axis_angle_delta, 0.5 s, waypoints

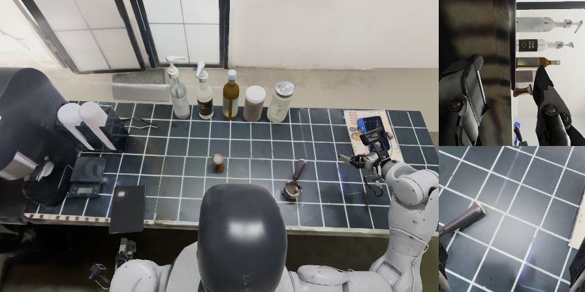R 456 -436 243, 75 33 -57, 40 -91 1, 121. L 133 405 1, 99 10 -1, 1 0 100, 44. Camera 16 22 1070, 46 3 -89, 5 -100 -1

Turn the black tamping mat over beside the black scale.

left position: 5.2 0.9 0.4; rotation: 0.12 -0.73 0.67 1.0; gripper: 3.0
